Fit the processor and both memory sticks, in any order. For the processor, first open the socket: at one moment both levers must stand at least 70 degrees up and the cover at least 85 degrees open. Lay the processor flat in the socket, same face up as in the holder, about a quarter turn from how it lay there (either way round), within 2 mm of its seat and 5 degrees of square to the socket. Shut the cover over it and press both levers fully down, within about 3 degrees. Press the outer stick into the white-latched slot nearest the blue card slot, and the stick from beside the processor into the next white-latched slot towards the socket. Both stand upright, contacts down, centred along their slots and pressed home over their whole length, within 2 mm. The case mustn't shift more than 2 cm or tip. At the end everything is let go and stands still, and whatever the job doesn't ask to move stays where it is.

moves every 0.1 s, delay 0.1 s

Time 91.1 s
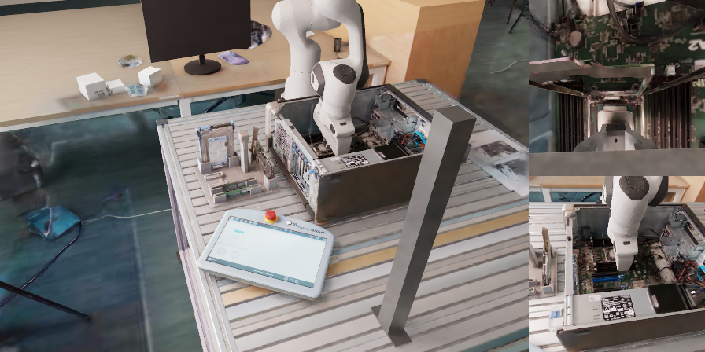C536 R550692554492598520532521408000e542541596

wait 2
R500499501
R499497502
R499494502
R499491502
R499486502
R500481501
R499476498
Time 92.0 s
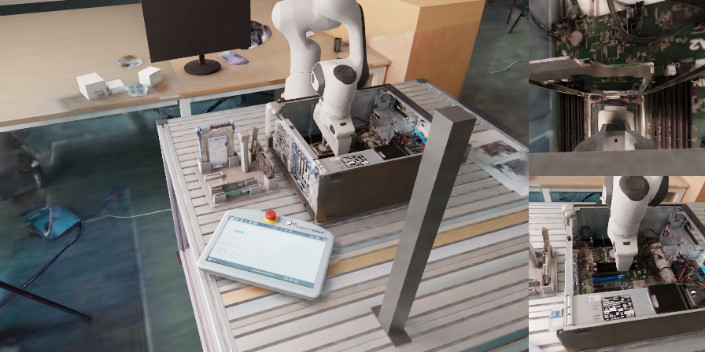C536 R549692554492598520532522408000e542541596

R499472496
R499470495
R498469495
R499475497
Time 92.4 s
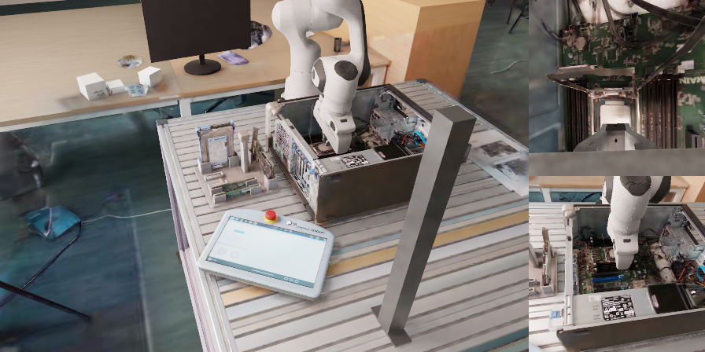C536 R549687552491597521531522408000e542539599

R499481499
R500487502
R501490503
R501491503
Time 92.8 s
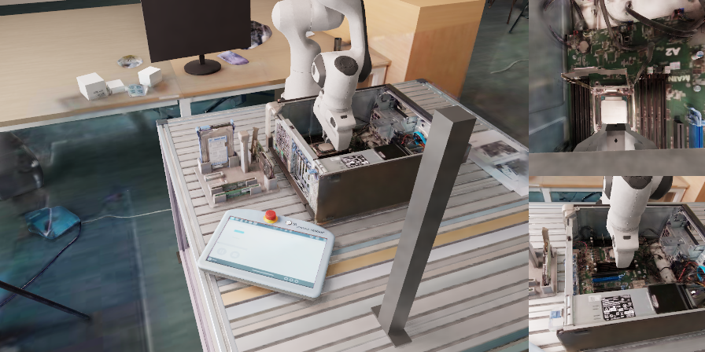C536 R549684551491598520531522408000e541537603

R500492503
R499493504
R499496504
R500498503
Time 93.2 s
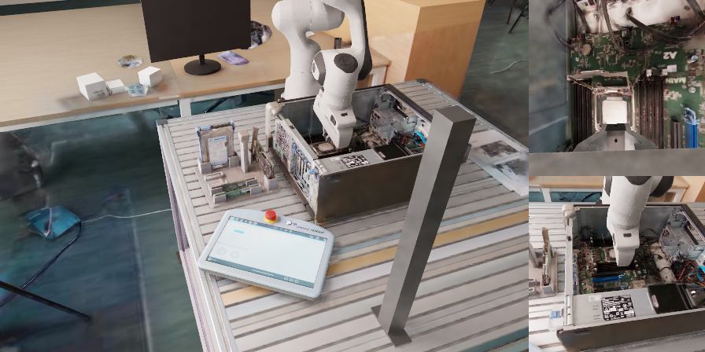C536 R549682551492598520532521408000e541536604

hold
hold
hold
hold
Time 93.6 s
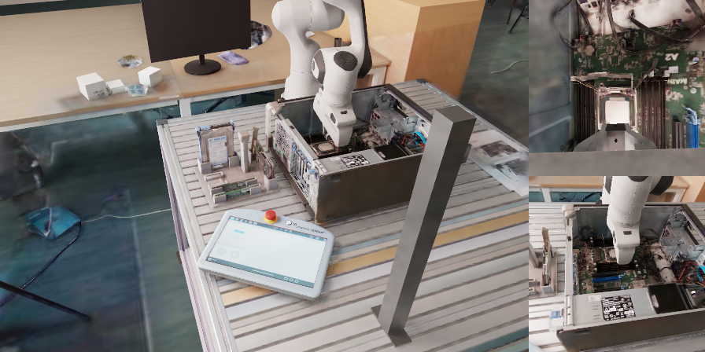C536 R549681552493598520532521408000e541535606

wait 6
R501508502500501500527
R501514505500501500527
R501514505500501500518
R502517506500501500528
R503517506499501500527
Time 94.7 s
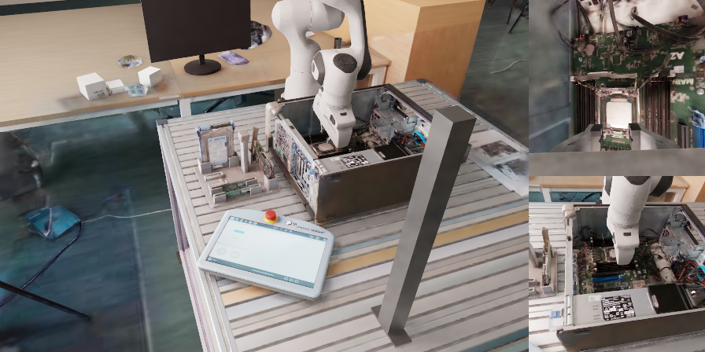C536 R549683553493598521532522408032e541536604

R503517505499501500517
R503514504
R502513502
R502512501
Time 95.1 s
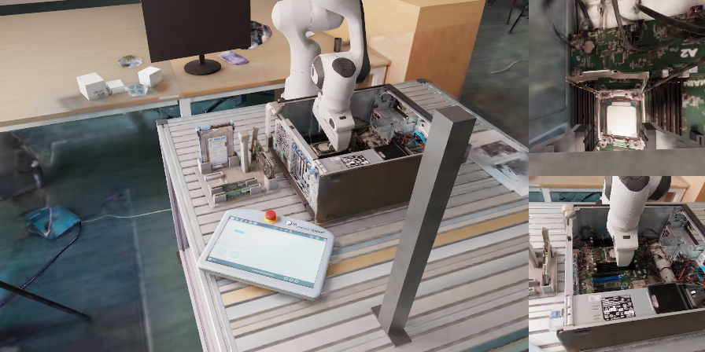C536 R549687555493597522532523408055e541538601

R502512500
R502511499
R502511499
R501510498
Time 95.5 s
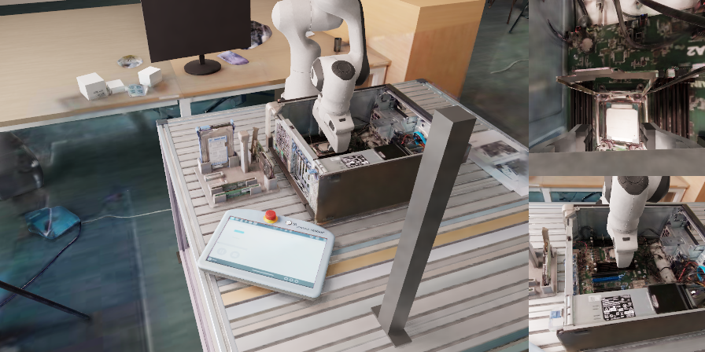C536 R549689556493597522532523408055e541539599

R501509498
R501507497
R501506497
R501505496
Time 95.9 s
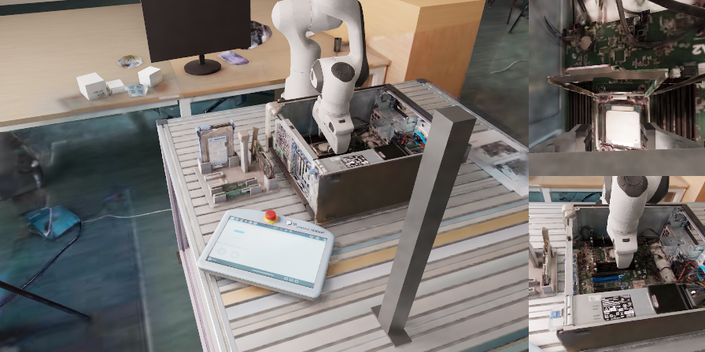C536 R549690556494597522533523408055e541540598

R501504496
R501504496
R501504497
R500503498
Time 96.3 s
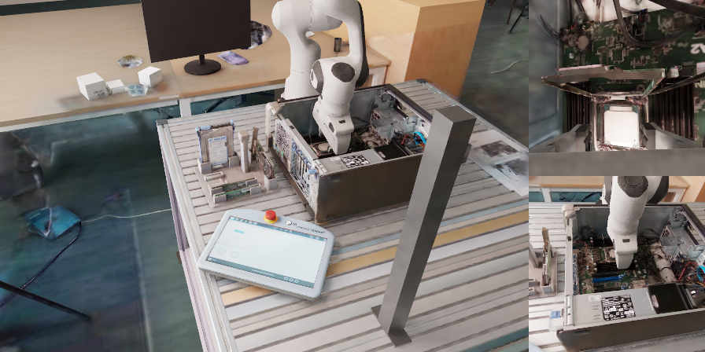C536 R549691556494598521532522408055e541540597

R500502499
hold
hold
hold
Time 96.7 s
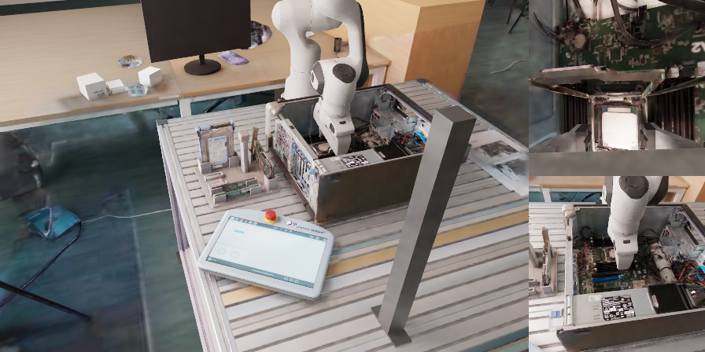C536 R550691555493598520531522408055e542540597

hold
R499500500
R499500501
R498500502
R498500503
R498500503
R498500504
R498500504
R498500504
R499499504
R499499504
R499499504
R499499503
R499498502
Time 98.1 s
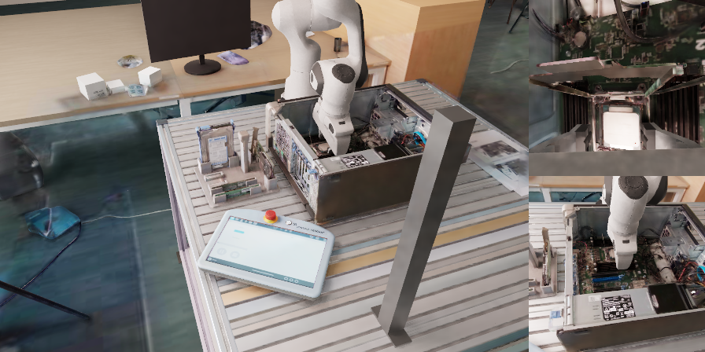C536 R549692556493598520531522408055e542541596

R500498501
R500498501
R500498501
R500498501
R500498501
R500498501
R500498501
R500498500
hold
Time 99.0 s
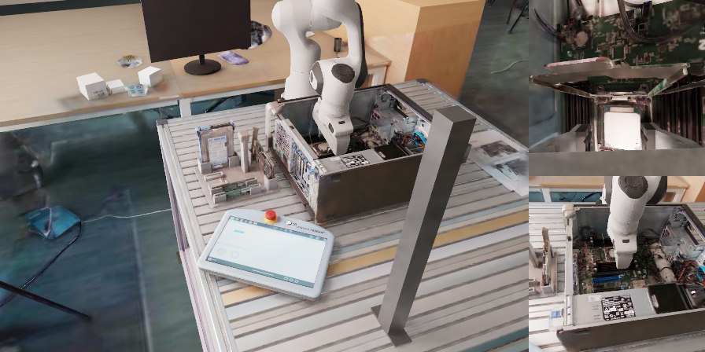C536 R549692556493598520531522407055e542540597

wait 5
R500499499
R501498497
R501493496
R501489496
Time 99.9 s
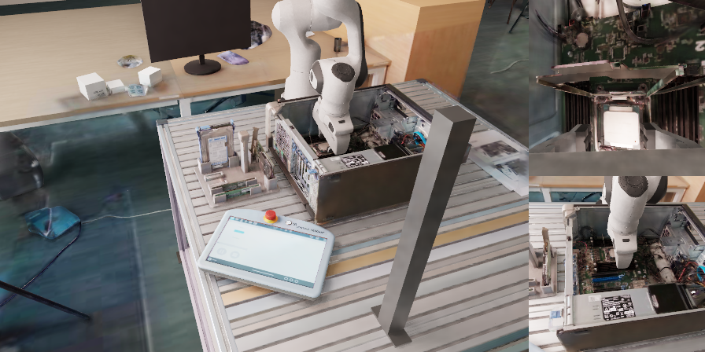C536 R549691556493598520531521407055e542540597

R501480492
R501472489
R506454484501500500495
R510439480501500499495
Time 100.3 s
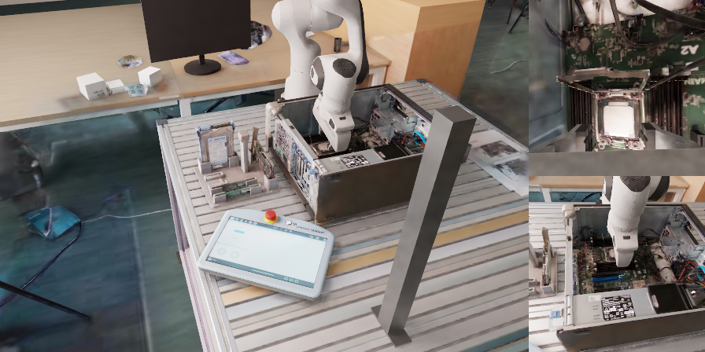C536 R549686554492598519531521407053e541537602

R513443484499508499494
R513452490498516500494
R510470499497523501495
R510484504497526501494
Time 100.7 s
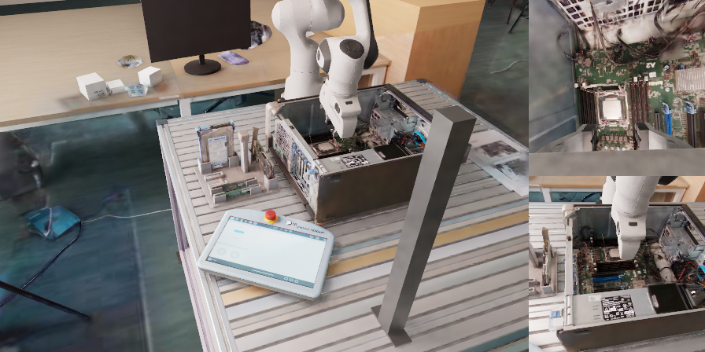C536 R552671549493598517524519405039e540532614

R510493508497528502494
R510497509497529502494
R511498509496529502494
R511499508495529501494
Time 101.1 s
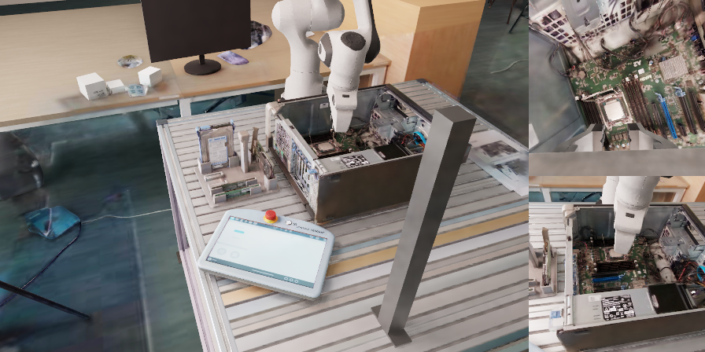C536 R553668550494599516497516401027e540531619

R512499508495529501494
R513499508495530501494
R514499508495530501494
R515500509494530500495
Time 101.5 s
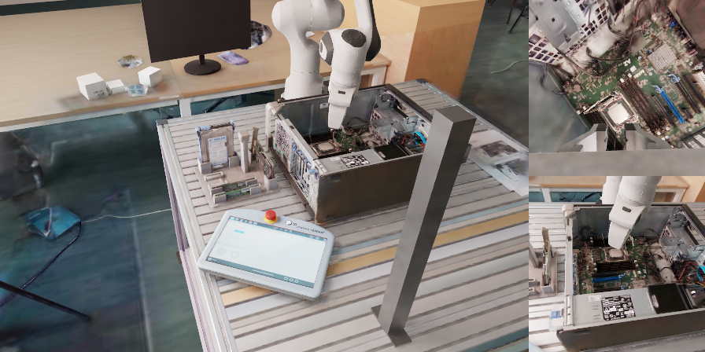C536 R556667552495599513470511405010e540530621

R516501510494529500496
R516501511495529500495
R517501512495529500496
R518502511495530499500
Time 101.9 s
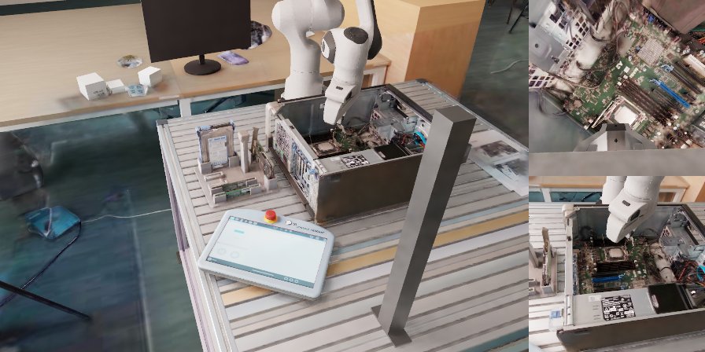C536 R559668554497599510445506417000e541530623

R519502512495530499500
R519502512495530499500
R519502513495530499507
R519502512495530499500
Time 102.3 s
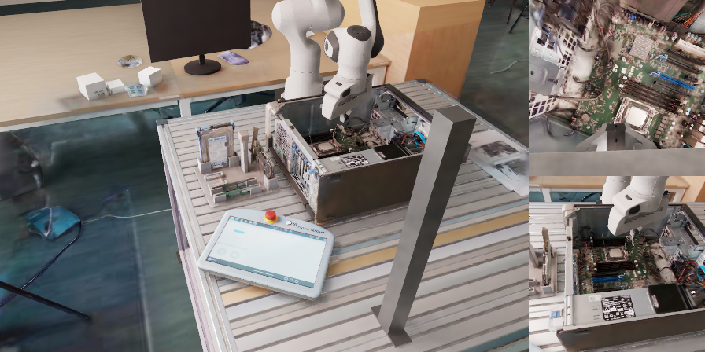C536 R564668557499600506423503436000e542529625

R518506512495529499500
R517509512495528499500
R513509509497521499500
R509512506498514499500
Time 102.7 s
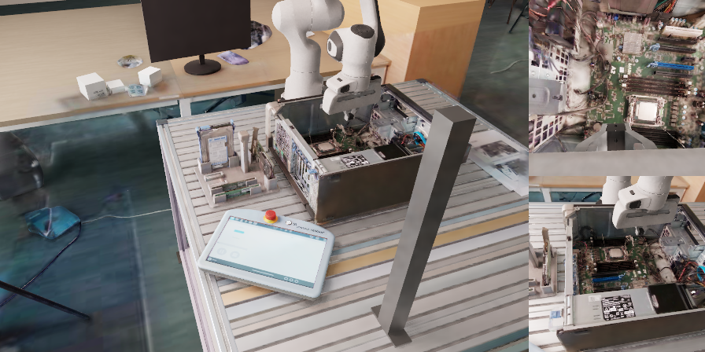C536 R568670561499600502409500458000e543529626

R506514502499508499500
R504516500500505499500
R504518499
R503518498
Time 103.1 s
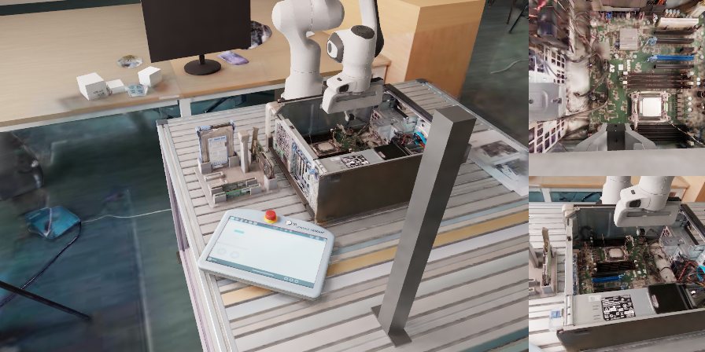C536 R569672562500600500406500466000e544530625

R502518497
R502518496
R501515495
R501513495
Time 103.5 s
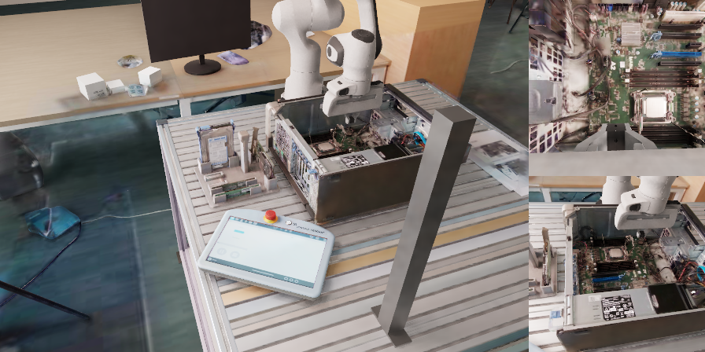C536 R569675563499600500406500466000e544530621

R500510494
R500508493
R501507493
R501506493
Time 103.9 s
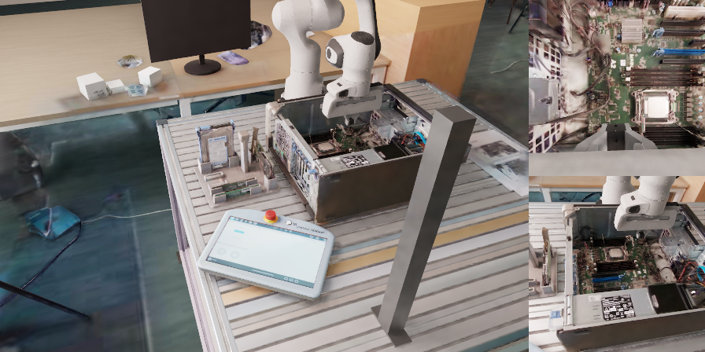C536 R569676563500600501406500466000e544531619

R501506494
R501505496
R501503498
hold
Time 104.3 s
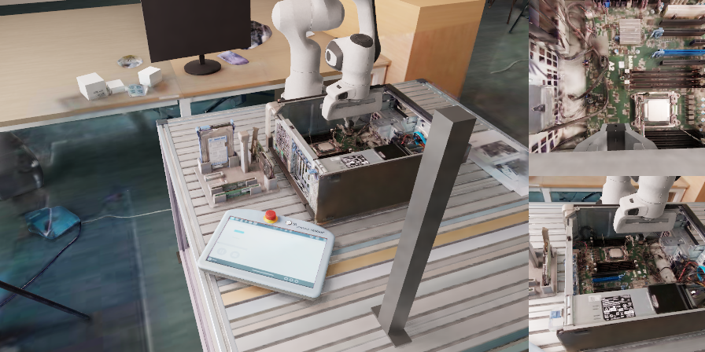C536 R569677562500600501405501468000e544532616

hold
R501498501
R500498501
R500498501
R500498501
R500498501
R500498501
R500498501
R500498501
R492497498
R483496496
R473496492
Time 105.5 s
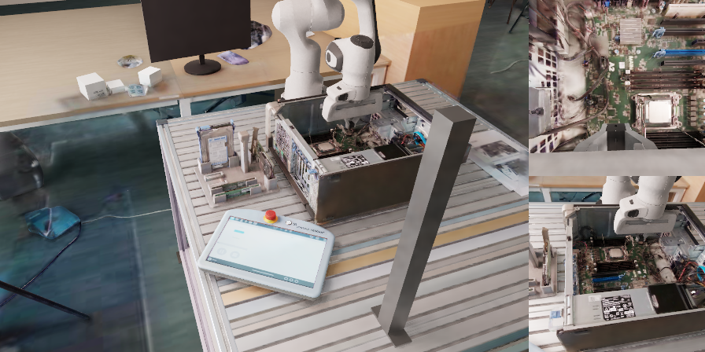C536 R569678561501600501405501468000e544532615

R464496491
R459500490
R457505491
R460512492
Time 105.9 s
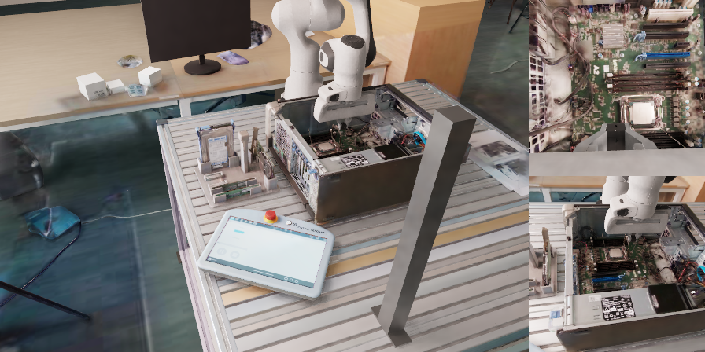C536 R561677558501600500405500469000e542532615

R463519493
R469527493
R475531494
R482528495
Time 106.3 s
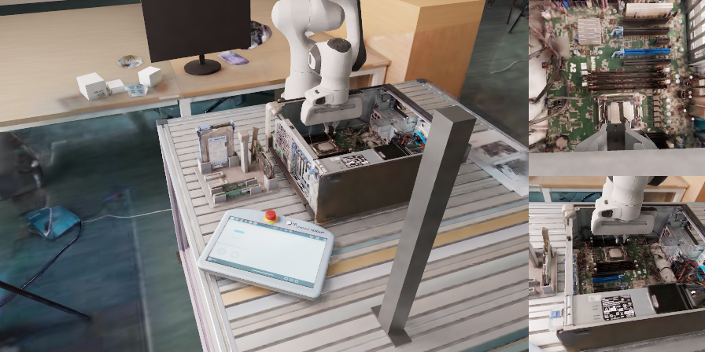C536 R551679556500600499405500470000e539533612

R487527494501497500500
R490525494
R492522494
R494520495
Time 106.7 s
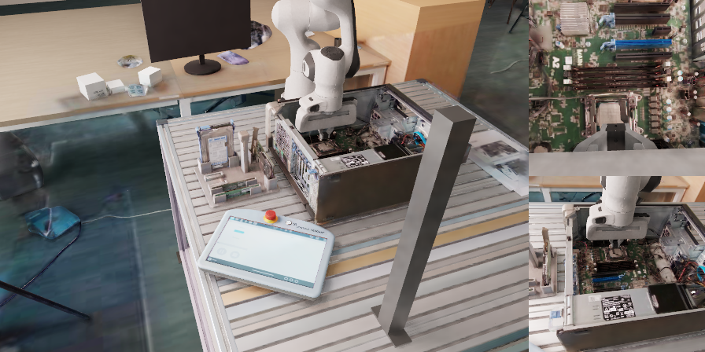C536 R548685555501600499405500469000e538536604

R495519496
R495516496
R496515497
R496514497
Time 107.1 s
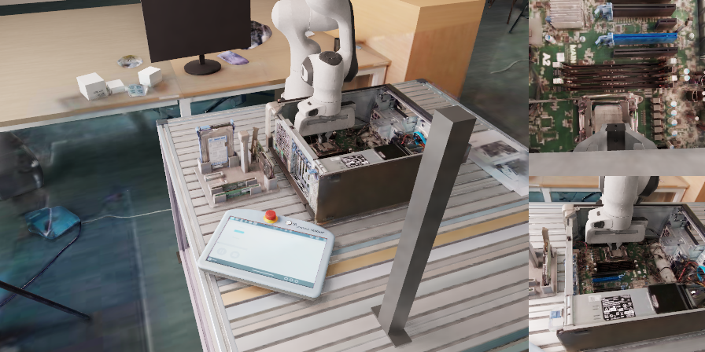C536 R547688555501600499405501469000e538538600

R496513497
R496512497
R496512497
R495512497
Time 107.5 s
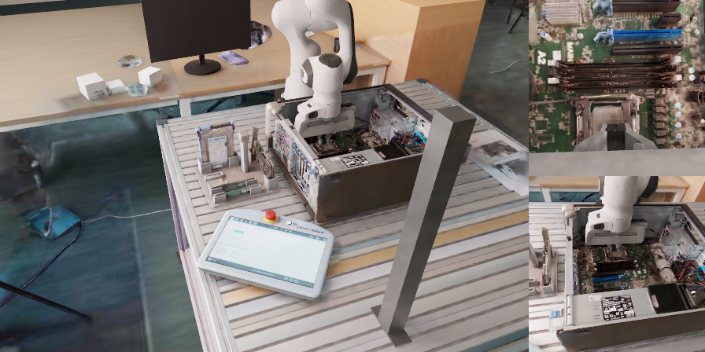C536 R547690554501600500405501469000e538539598

R496510497
R496509497
R496508497
R496507498
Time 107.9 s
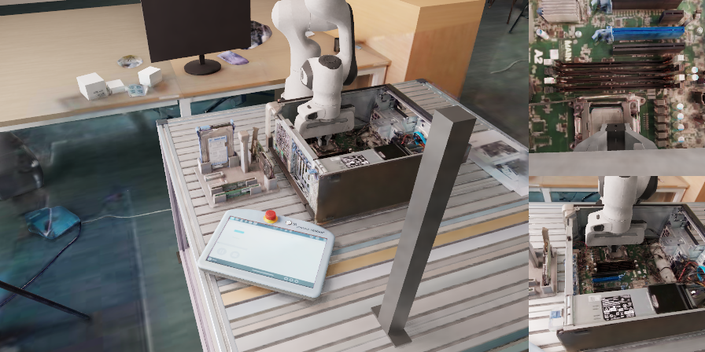C536 R547691554501600500405501469000e538540597

R496507498
R496507498
R497505498
R497505498
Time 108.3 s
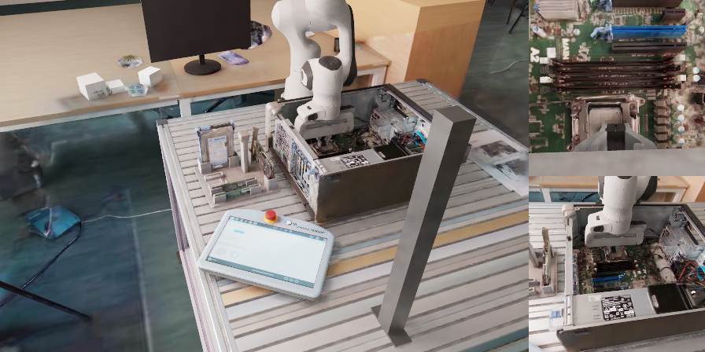C536 R547691554500600500405500468000e539541596

R497504498
R497503498
R498503498
R498503498
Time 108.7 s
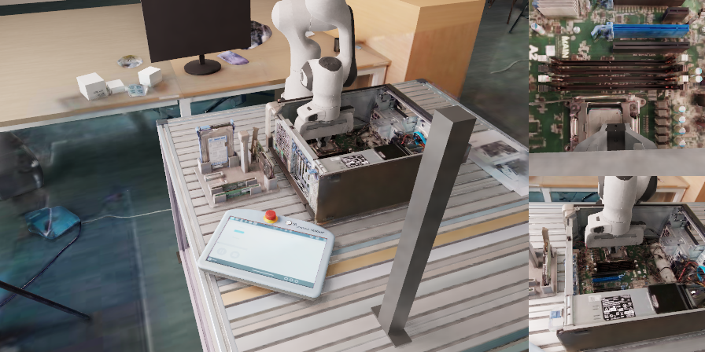C536 R547692554500600500406500467000e539541596

R498502498
R498502498
R498502498
R498502498
R498502498
R498502498
R498502498
R498499498
R498497498
R498490498
R498483498
R498473498
R498463499
R499454503502501500540
R499448507502501500540
R492450517508501503540
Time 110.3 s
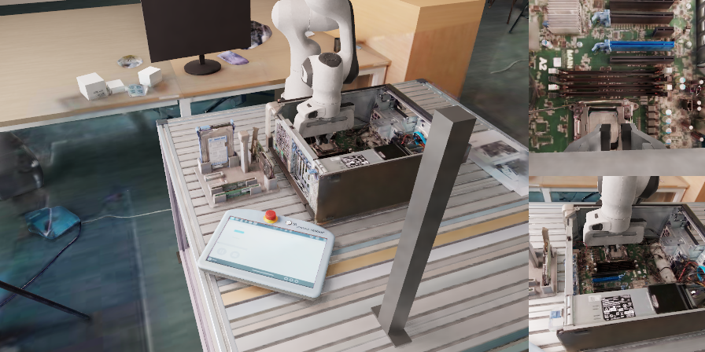C536 R546686551501600500406501467022e538538601

R484455528513501505540
R480466535516501506531
R481474534515501506516
R484482531514501505500
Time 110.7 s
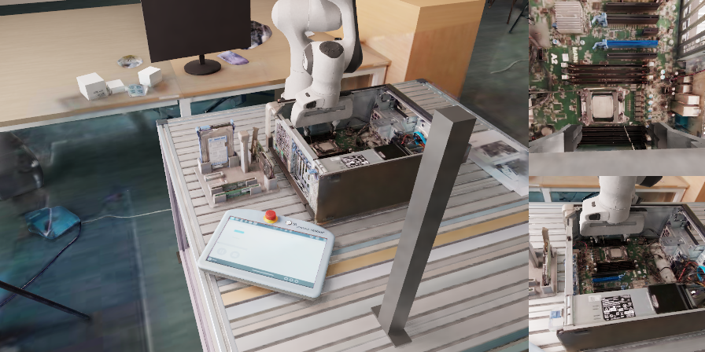C536 R543677555497599512406501467076e537532613

R488486525510501504500
R491492518507500503500
R494495512504500503500
R495498510503500502500
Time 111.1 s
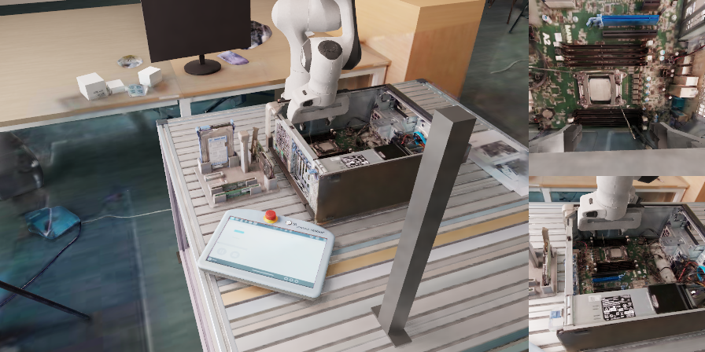C536 R540676560494598521406502467076e537531616

R496501509502501502500
R496504509502501502500
R497505508502501502500
R497503507501502502500
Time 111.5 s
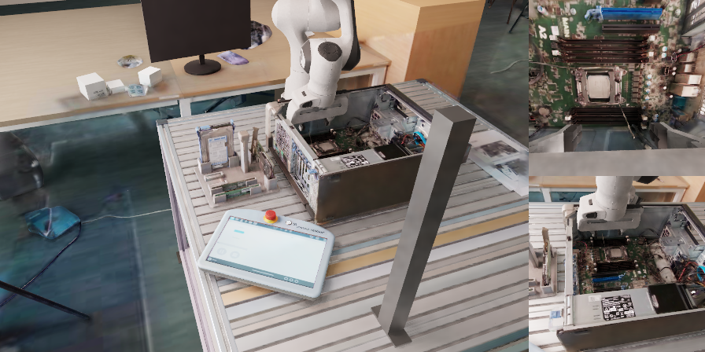C536 R539677561493597522406502466076e537532615

R498501505501503502500
R498498504500503502500
R498497503500503502500
R498496503500503502500
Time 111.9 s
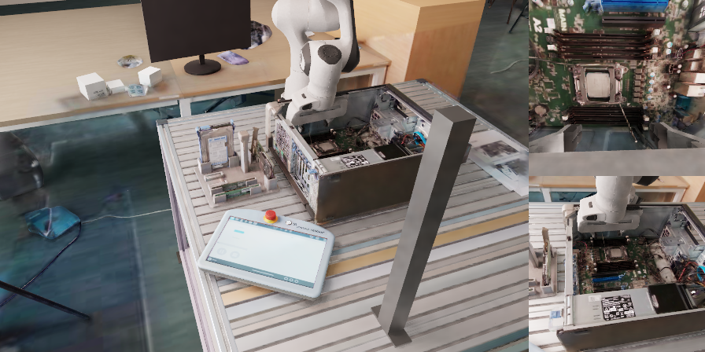C536 R539679561493597523406502465076e536532613

R498496504500503502500
R499496504500503502500
R500496504
R501496504
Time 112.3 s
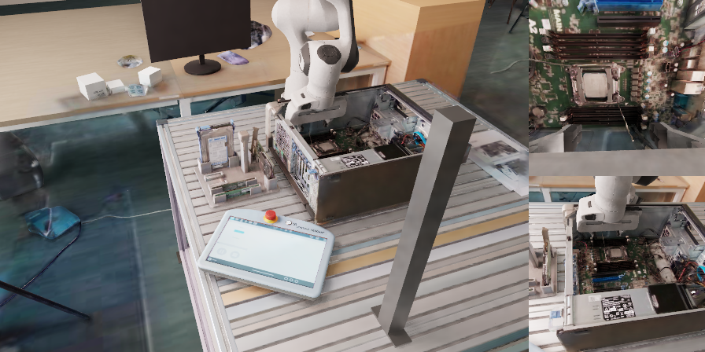C536 R538679561493597523406501467076e536532613

R501496504
R501496504
R500496504
R499497503
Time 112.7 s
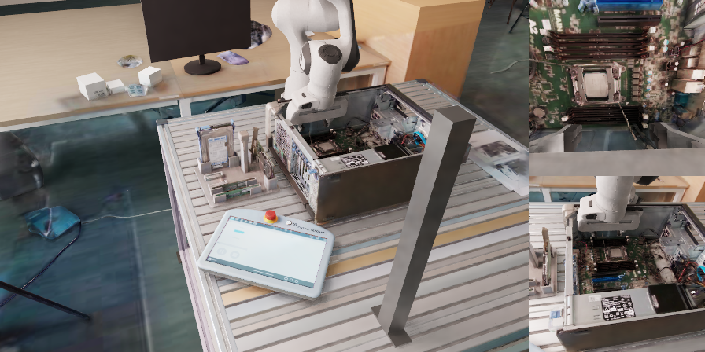C536 R539678562492597523405500468076e536532614

R499498501
hold
hold
hold
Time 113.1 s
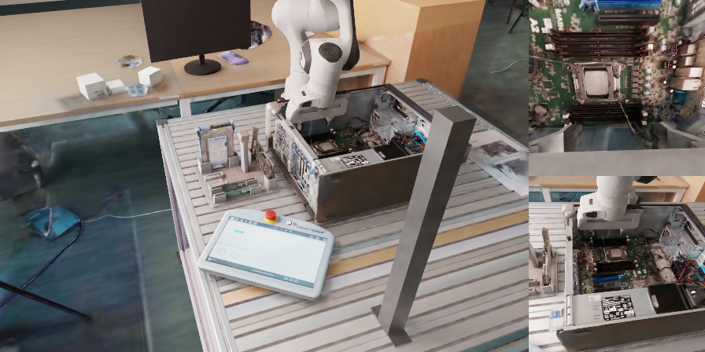C536 R539678562492597523405500468076e537532615

hold
R508501502
R515501505
R521500507
R525498507
R524498507499501499495
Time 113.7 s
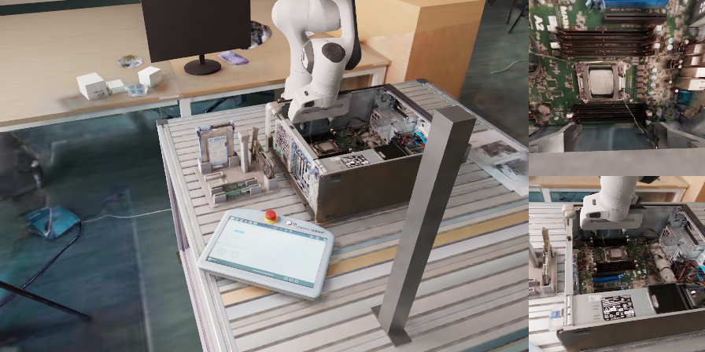C536 R541678564491597524406500467076e537532616

R523498506499501499495
R521502506499501499494
R521506506499501499494
R520512505499501499494
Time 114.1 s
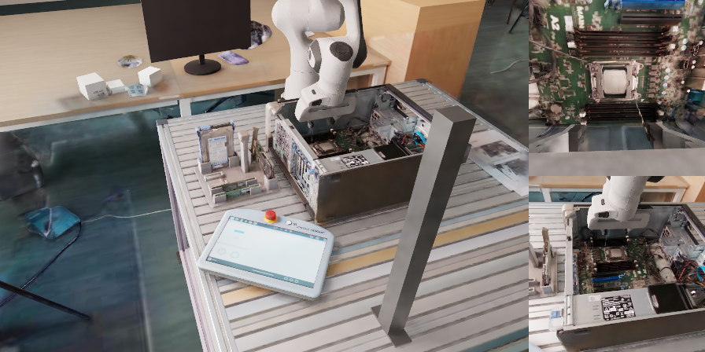C536 R546678565491597524406499467066e539531616

R520517505499501498494
R518524503499501498494
R515528502500501498494
R511526500500501498494
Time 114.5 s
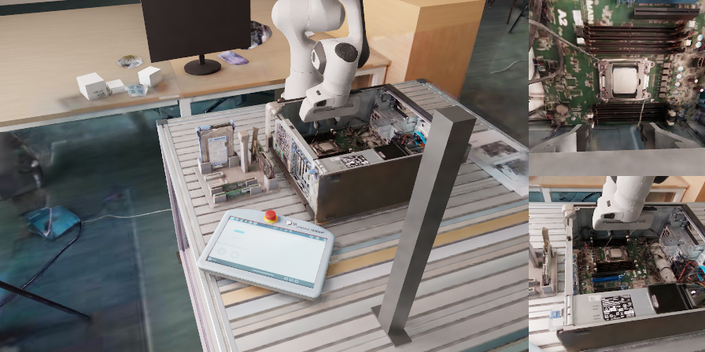C536 R550680567491597523406499467049e540532615

R507525498500501498494
R504523495499501498494
R501522493499501499494
R501518492499501499494
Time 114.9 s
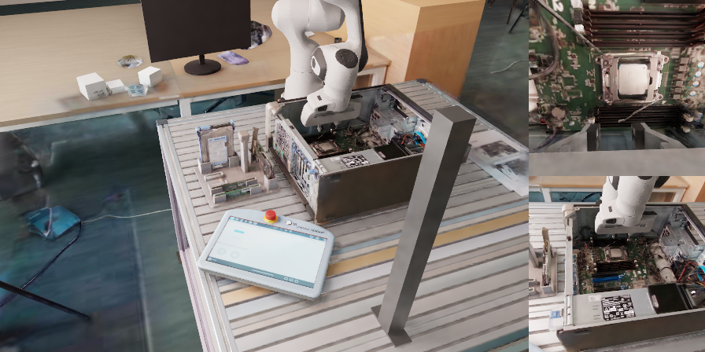C536 R551685569491597524406500467038e539534609

R502518492499501499494
R504518493499501499494
R504516493499501499494
R504516494499500499494
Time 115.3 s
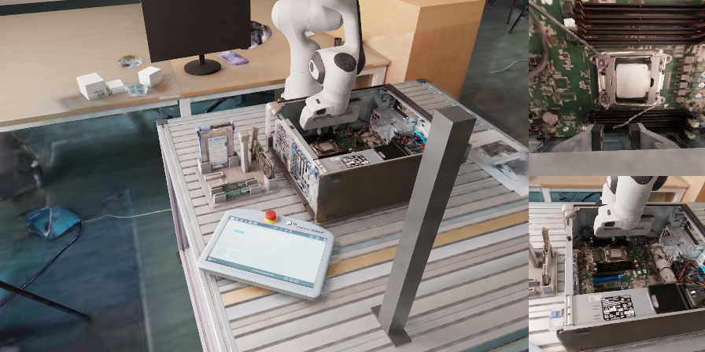C536 R550687569491597524405500467019e539536605

R504515493499500499495
R504515493499500499494
R504515493499501499495
R504513494499501499496
